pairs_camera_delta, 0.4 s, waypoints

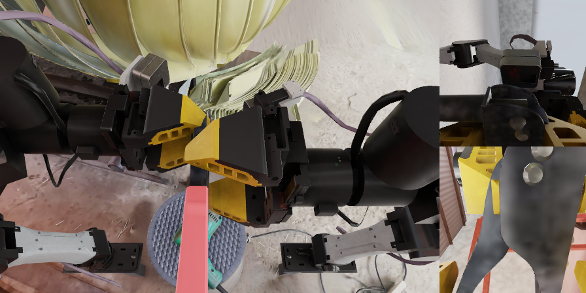R -16 29 259, -100 0 1, 1 50 87, 92. L -23 -15 300, 100 2 4, 5 -51 -86, 34. Camera 835, 2 -50 -87

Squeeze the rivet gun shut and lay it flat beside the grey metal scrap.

R: position x=-5 y=-2 z=+0 rotation rx=-0.1 ry=-0.6 rz=+0.4 grip=-17 | L: position x=+0 y=+0 z=+0 grip=-34
